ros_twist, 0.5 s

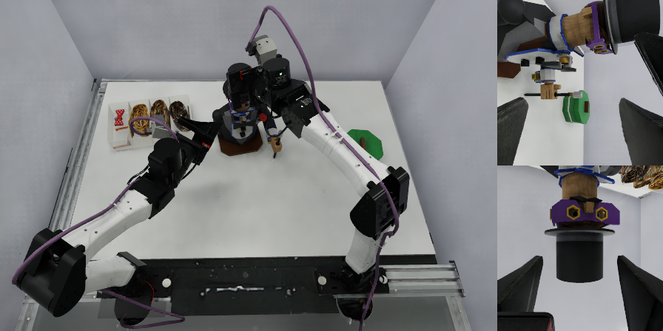R 454 -8 315, 84 43 -33, -46 89 0, 92. L 348 90 240, 93 -34 -15, 1 -36 93, 91. Camera -170 17 962, 50 -3 -87, -2 -100 3

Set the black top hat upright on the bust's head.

right_twist: {linear: {x: -0.013, y: -0.007, z: 0.007}, angular: {x: 0.00, y: 0.00, z: 0.00}}
right_gripper: {position: 0.092}
left_twist: {linear: {x: 0.000, y: 0.000, z: 0.000}, angular: {x: 0.00, y: 0.00, z: 0.00}}
left_gripper: {position: 0.092}
